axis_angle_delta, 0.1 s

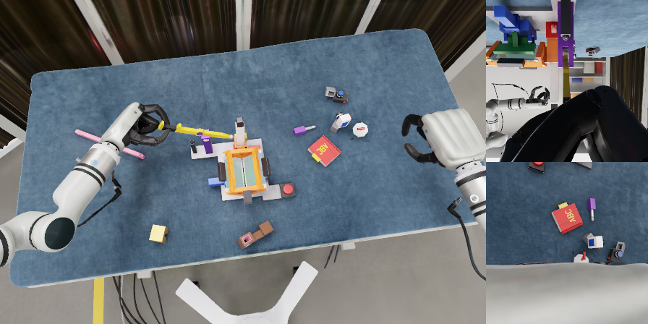R 370 -360 177, 31 46 -83, 92 9 39, 14, tips -16 99 104, -34 113 132, -30 86 77, -42 86 60, -61 81 54. L 480 124 148, 0 -96 -26, 100 0 0, 7, tips 7 96 104, 32 107 136, 31 83 84, 45 84 67, 61 81 58. Camera 147 10 760, 35 -5 -93, -14 -99 0

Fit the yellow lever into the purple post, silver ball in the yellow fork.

right position: 0.0 0.0 0.0; rotation: 0.56 -0.14 0.82 0.1; gripper: 2.1; thumb: 0.0 0.0 0.0; index: 0.0 0.0 0.0; ring: 0.0 0.0 0.0
left position: -0.1 0.0 -0.7; rotation: 0.11 0.51 0.86 0.1; gripper: 0.0; thumb: 0.0 0.0 0.0; index: 0.0 0.0 0.0
